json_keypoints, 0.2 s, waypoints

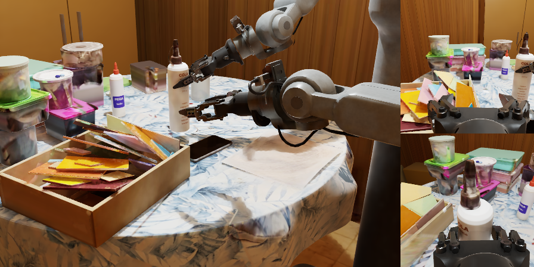R 593 8 178, 74 45 -50, 52 -85 1, 57. L 411 209 205, 95 -15 -26, -15 -99 1, 89. Camera -79 995 539, 47 -79 -40, -86 -52 0
{"right": {"points": [504.2, -45.5, 238.4, 573.1, 41.1, 178.2, 613.2, -24.6, 178.7]}, "left": {"points": [296.2, 227.0, 236.6, 402.5, 155.2, 206.0, 418.9, 263.4, 204.8]}}

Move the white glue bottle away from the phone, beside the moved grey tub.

{"right": {"points": [505.5, -62.5, 238.1, 585.6, 6.4, 178.3, 604.2, -24.5, 178.6]}}
